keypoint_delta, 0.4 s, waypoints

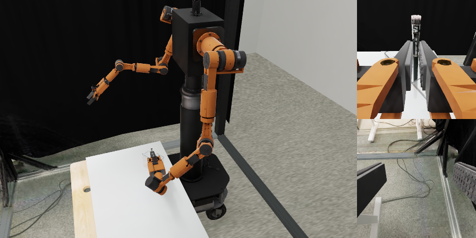R -619 990 1663, -71 67 -21, -29 0 96, 73. L -150 1087 1229, -23 16 96, 97 -4 23, 7. Base. Camera 1218, 0 56 83, 100 0 0

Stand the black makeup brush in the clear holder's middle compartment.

R500500500500500500500500500 L499514499493497499506497502 B500500500
